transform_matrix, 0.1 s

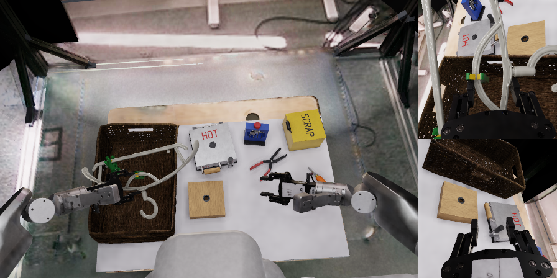R 312 -170 218, 28 90 -33, 83 -6 55, 38. L 344 205 234, 36 -77 -52, -90 -15 -41, 48. Camera 14 -5 1238, 41 -1 -91, -7 -100 -2
right matrix: -0.473 0.834 0.282 0.312 0.433 -0.058 0.899 -0.170 0.767 0.548 -0.334 0.218; gripper: 0.038
left matrix: -0.236 -0.901 0.364 0.344 -0.616 -0.151 -0.773 0.205 0.752 -0.407 -0.519 0.234; gripper: 0.048

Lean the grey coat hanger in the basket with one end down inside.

right matrix: -0.475 0.834 0.282 0.312 0.433 -0.058 0.900 -0.170 0.767 0.549 -0.333 0.218
left matrix: -0.112 -0.879 0.463 0.355 -0.643 -0.291 -0.709 0.204 0.758 -0.377 -0.532 0.233; gripper: 0.009
